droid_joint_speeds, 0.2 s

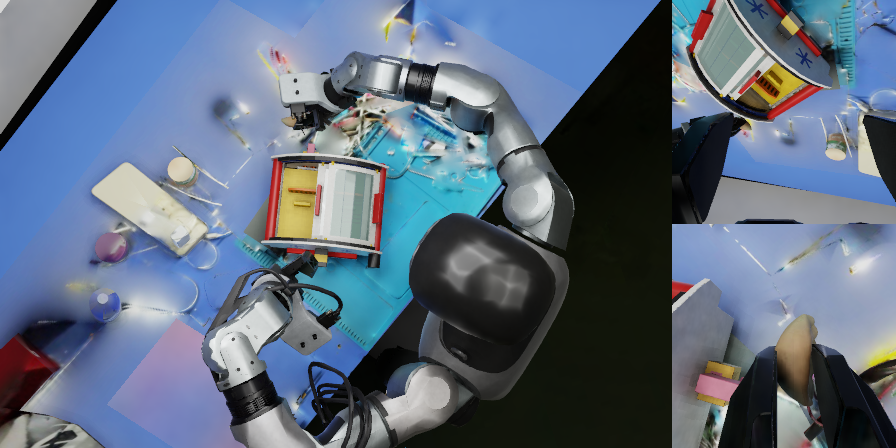R joints -71 -47 49 34 50 41 36, 394 -132 74, 42 48 -77, 65 -75 -11, 17. L joints -119 79 -88 1 5 -73 -51, 244 102 225, 12 -39 -91, 37 87 -32, 73. Camera 130 154 1206, 10 -15 -98, -84 -55 0

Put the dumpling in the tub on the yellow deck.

[-0.14, -0.03, 0.02, -0.11, 0.04, 0.24, 0.04, 1.00, 0.00, 0.00, 0.00, 0.00, 0.00, 0.00, 0.00, 0.10]
